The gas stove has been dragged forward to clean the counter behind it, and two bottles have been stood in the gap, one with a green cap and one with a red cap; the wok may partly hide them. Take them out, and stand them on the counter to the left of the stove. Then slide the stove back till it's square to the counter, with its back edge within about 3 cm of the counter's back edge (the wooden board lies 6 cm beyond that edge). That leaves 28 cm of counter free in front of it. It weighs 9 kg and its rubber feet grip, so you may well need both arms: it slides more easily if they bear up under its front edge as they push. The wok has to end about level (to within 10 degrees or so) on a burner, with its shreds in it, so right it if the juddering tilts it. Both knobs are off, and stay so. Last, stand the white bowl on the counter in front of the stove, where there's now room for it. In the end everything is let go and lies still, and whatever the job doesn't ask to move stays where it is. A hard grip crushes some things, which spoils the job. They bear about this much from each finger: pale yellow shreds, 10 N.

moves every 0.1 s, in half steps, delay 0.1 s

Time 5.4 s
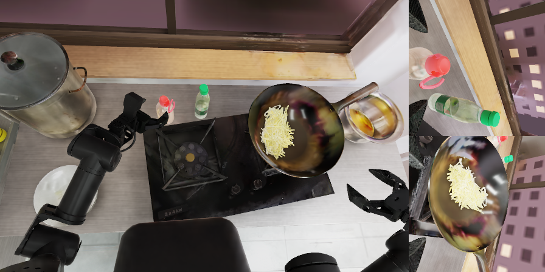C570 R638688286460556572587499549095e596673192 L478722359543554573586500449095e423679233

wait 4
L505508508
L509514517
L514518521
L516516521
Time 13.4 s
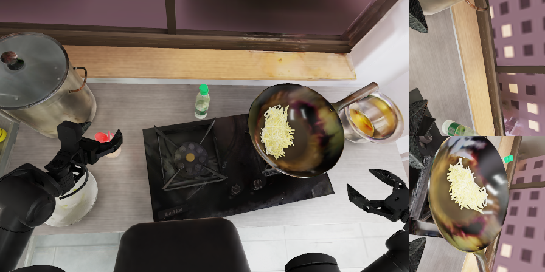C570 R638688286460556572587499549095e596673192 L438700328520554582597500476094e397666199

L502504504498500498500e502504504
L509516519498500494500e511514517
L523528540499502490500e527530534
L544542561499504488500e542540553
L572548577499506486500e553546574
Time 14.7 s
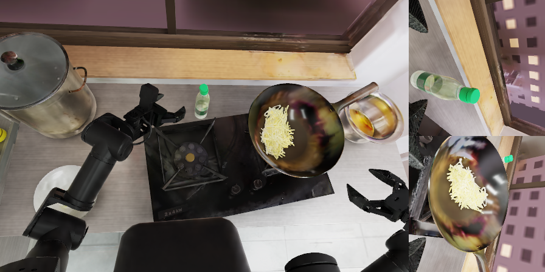C570 R638688286460556572587499549095e596673192 L499716363552553567582491444094e428676244

L592480527507522514500e545468563
L553486516507514508500e527480536
L521494509502504504500e509492515
L506498502
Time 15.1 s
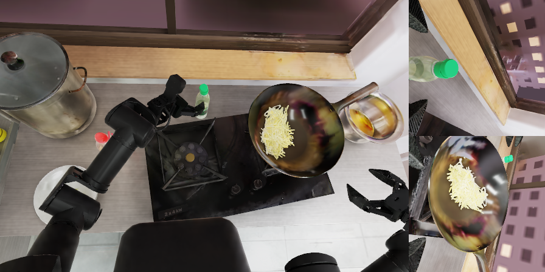C570 R638688286460556572587499549095e596673192 L515713367556554562574500433094e436671255

hold
hold
hold
L509506507
L515512513
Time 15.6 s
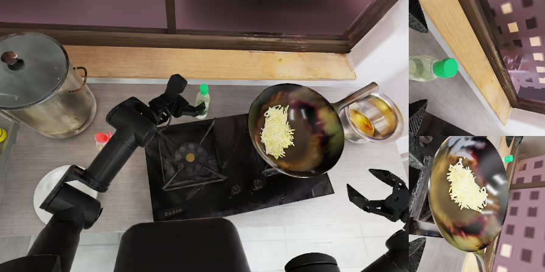C570 R638688286460556572587499549095e596673192 L516714368556555562574500433094e436671256

L519516515
L519516517
L517514513e503484520
L515514513e500480522
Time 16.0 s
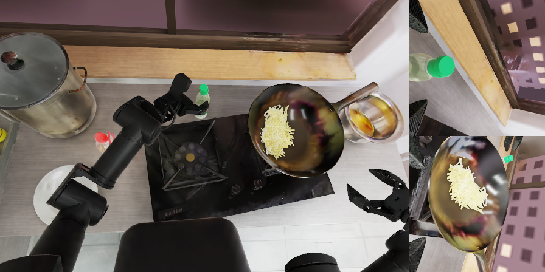C570 R638688286460556572587499549095e596673192 L520716370556555562574499433094e440669258

L509516519
L512518521
L517516519
L513512515
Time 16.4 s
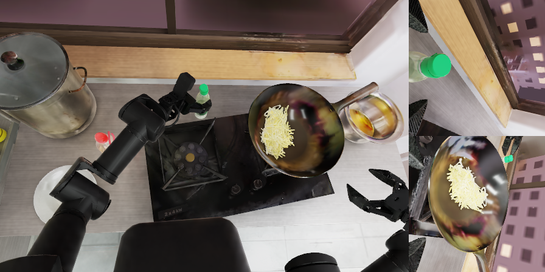C570 R638688286460556572587499549095e596673192 L522720374556555562574500433094e442666262

L507506508500500500460e501488512
L502500502500500500460e493490509
L494500502502500502460
L494500502502500500460
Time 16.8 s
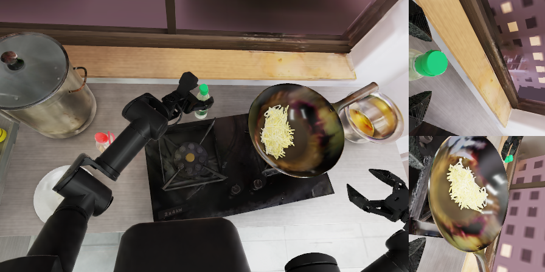C570 R638688286460556572587499549095e596673192 L524721375556555562574500433067e444664264

L498500500500500500460
L498502500500500502470
L498500500500500500482
L500500500500500500486
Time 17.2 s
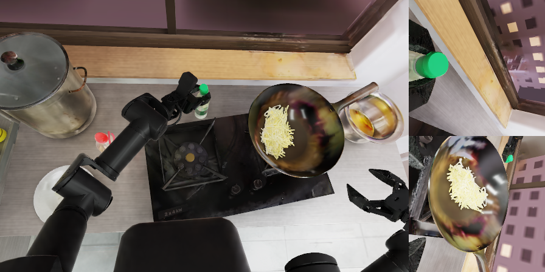C570 R638688286460556572587499549095e596673192 L524721375556555562574500433034e443664264

L500500500500500500486
L500500500500500500486
L488472501
L476442500500496500490
L456426507502490500490
L446430506504488498490
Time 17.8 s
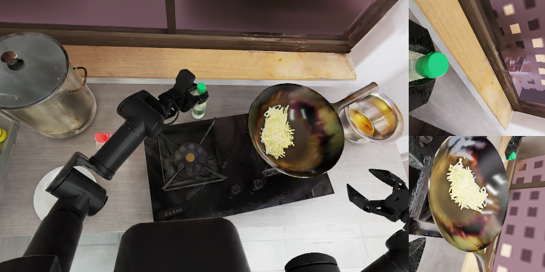C570 R638688286460556572587499549095e596673192 L520715374554556563576500435034e439664264

L436442503502486498490
L436444503502486498490e449494492
L466460502502492498490e466492498
L488482505
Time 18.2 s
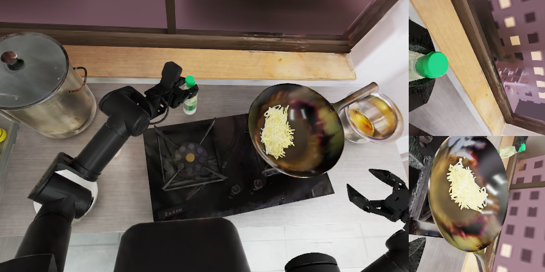C570 R638688286460556572587499549095e596673192 L508705374549555568581500442034e431664262

L504494500
L502494502
L502494502
L504494502
L502494502
L502496500
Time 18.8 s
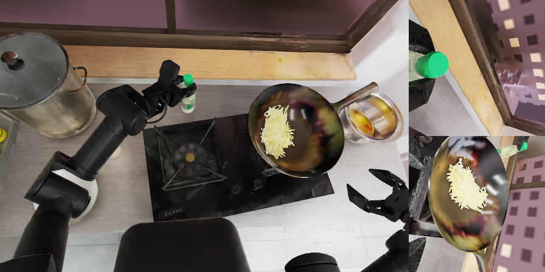C570 R638688286460556572587499549095e596673192 L508704375548555568582500442034e430664262

hold
hold
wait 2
L492502501500498498490e498506494
L470508498500494496490e490516479
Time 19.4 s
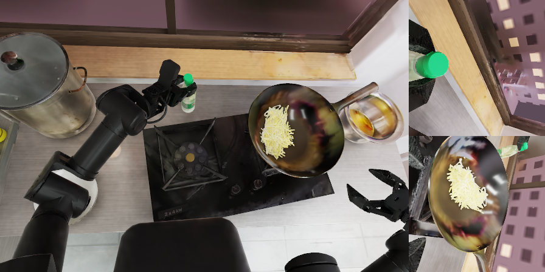C570 R638688286460556572587499549095e596673192 L508703375548555568582500442034e429664261

L435516493499490492490e481532457
L395526487497484488490e471542436
L354536480495478490490e464548418
L324542473498474494490e461546405
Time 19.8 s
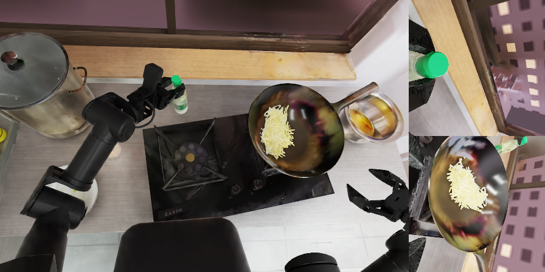C570 R638688286460556572587499549095e596673192 L493706373546552572586494449034e426670252

L301544460498472498490e458540395
L290544447498472504490e458532393
L295538438499472508490e461522397
L321530437499476510490e468512410
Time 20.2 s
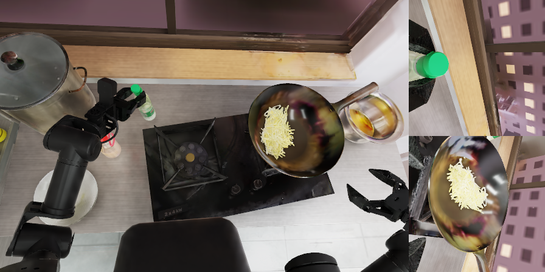C570 R638688286460556572587499549095e596673192 L454713366532552579594495466034e418677234

L362520444499484510490e475504430
L413510462498490506490e485500457
L465504482e493500482
L492502495
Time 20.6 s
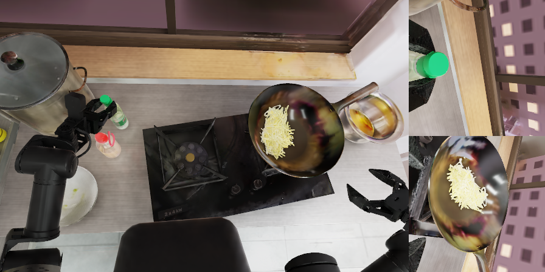C570 R638688286460556572587499549095e596673192 L430716356521554581597500476034e414678221

hold
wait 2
L500508500
L500516500
L500522498
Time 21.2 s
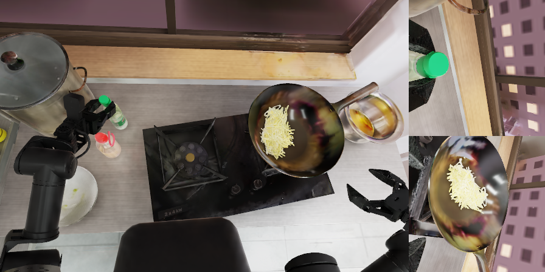C570 R638688286460556572587499549095e596673192 L429717357520554582597500476034e414678221

L502522498
L504518500
L504516500
L504510498498500500536
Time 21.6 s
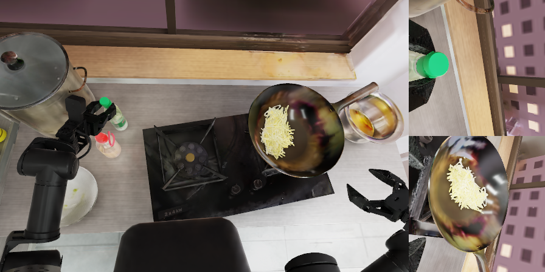C570 R638688286460556572587499549095e596673192 L429720357520554582597500476034e414678220

L504506498498500500536
L504504500500500500530
L502504498500500500513
L502506498
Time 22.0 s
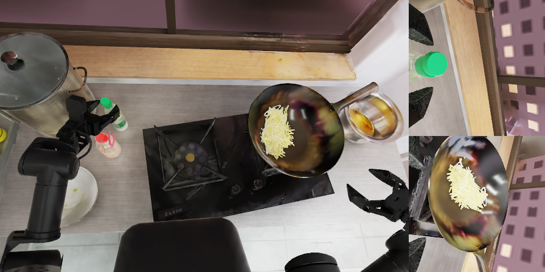C570 R638688286460556572587499549095e596673192 L429720357520554582597500476066e414679220

L502508496
L502506498
L500504498
L501460488
